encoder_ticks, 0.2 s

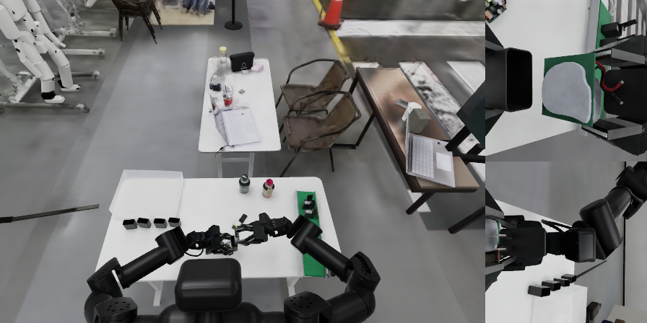R joints -41 -60 66 -102 -44 -2 50, 385 -87 212, -4 93 -38, 100 5 2, 46. L joints -34 37 -66 -98 29 19 -31, 391 -52 103, 8 -85 -51, -99 -10 0, 55. Camera -62 -56 1307, 62 -4 -78, -3 -100 3
1584,1364,2802,886,1553,2024,2613,46,1666,2465,1302,935,2379,2263,1701,55

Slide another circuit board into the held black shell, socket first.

1607,1375,2784,888,1543,2022,2606,0,1657,2455,1294,944,2372,2258,1683,14
